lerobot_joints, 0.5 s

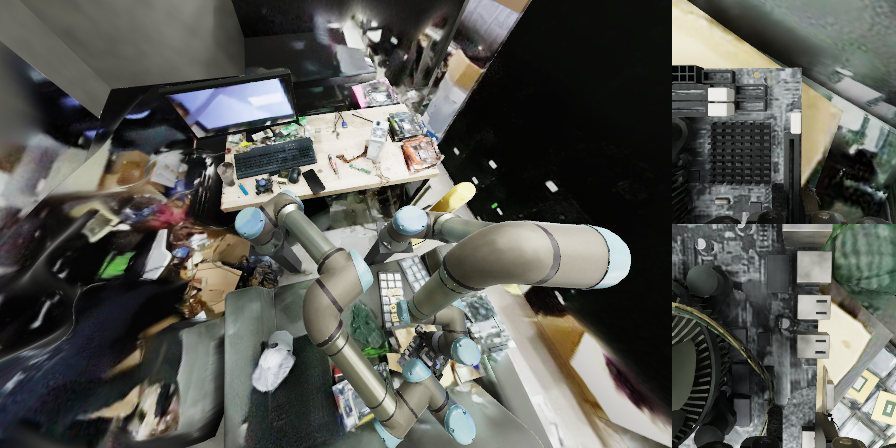R joints 265 -61 133 -164 -92 225, -445 -396 -104, -3 3 -100, 76 65 0, 20. L joints -52 -19 39 -110 -90 -181, -599 -335 -100, -1 0 -100, -65 76 1, 10. Camera -294 -4 874, 39 -2 -92, -2 -100 1
{"right_j1.pos": 264.6, "right_j2.pos": -60.5, "right_j3.pos": 132.6, "right_j4.pos": -164.4, "right_j5.pos": -91.8, "right_j6.pos": 224.7, "right_grip.pos": 23, "left_j1.pos": -51.9, "left_j2.pos": -18.9, "left_j3.pos": 38.7, "left_j4.pos": -110.3, "left_j5.pos": -90.1, "left_j6.pos": -181.2, "left_grip.pos": 11}

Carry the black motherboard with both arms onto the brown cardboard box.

{"right_j1.pos": 264.7, "right_j2.pos": -58.4, "right_j3.pos": 132.2, "right_j4.pos": -166.2, "right_j5.pos": -91.9, "right_j6.pos": 224.9, "right_grip.pos": 0, "left_j1.pos": -51.8, "left_j2.pos": -17.7, "left_j3.pos": 38.2, "left_j4.pos": -110.8, "left_j5.pos": -90.0, "left_j6.pos": -181.1, "left_grip.pos": 0}
